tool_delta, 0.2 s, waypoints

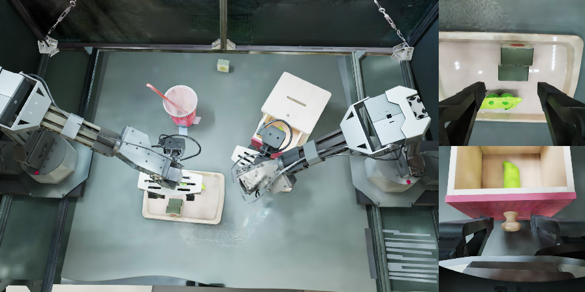R 125 912 344, 33 75 58, 86 1 -51, 45. L -127 891 226, 1 100 0, -100 1 7, 56. Camera 955, -1 92 38, 100 1 0

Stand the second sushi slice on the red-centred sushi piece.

R538499534499499500501 L504502524498500501501
